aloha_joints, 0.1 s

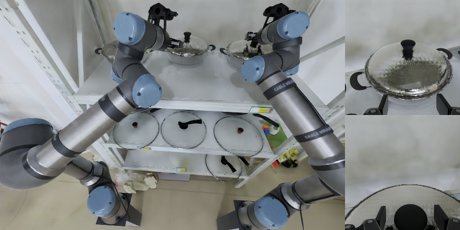R joints -61 -90 -69 -53 59 19, 669 -335 957, 88 -11 -45, -13 -99 -2, 67. L joints 34 -97 73 -124 -60 -17, 536 83 976, 83 -33 -45, -37 -93 0, 67. Camera -121 45 1239, 66 4 -75, 6 -100 0
[0.598, -1.693, 1.272, -2.171, -1.052, -0.298, 0.77, -1.065, -1.572, -1.212, -0.922, 1.023, 0.339, 0.77]

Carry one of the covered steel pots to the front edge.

[0.594, -1.685, 1.270, -2.177, -1.048, -0.259, 0.77, -1.062, -1.553, -1.223, -0.926, 1.028, 0.314, 0.77]
